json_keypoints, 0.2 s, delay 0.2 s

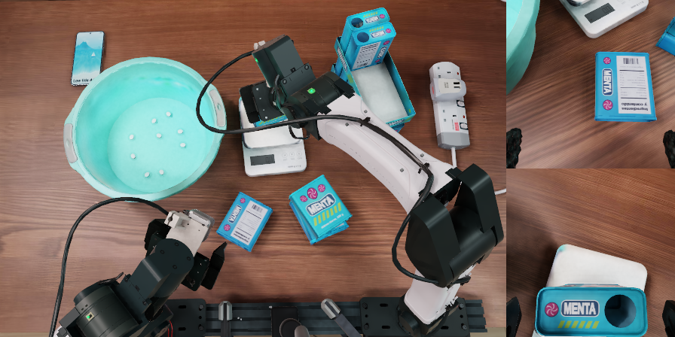R 419 14 154, 53 21 -82, 35 -94 -1, 88. L 142 150 138, 61 -35 -71, -49 -87 0, 88. Camera 25 43 903, 30 1 -95, -1 -100 -2
{"right": {"points": [355.2, -10.2, 253.0, 399.8, 64.9, 154.6, 437.3, -36.2, 153.5]}, "left": {"points": [68.8, 192.0, 223.1, 115.8, 103.2, 138.1, 168.9, 197.5, 137.8]}}

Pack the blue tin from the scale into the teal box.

{"right": {"points": [355.6, -10.2, 232.4, 399.9, 65.0, 133.8, 437.5, -36.4, 132.7]}, "left": {"points": [69.1, 191.6, 223.0, 116.1, 102.9, 137.9, 169.2, 197.2, 137.7]}}
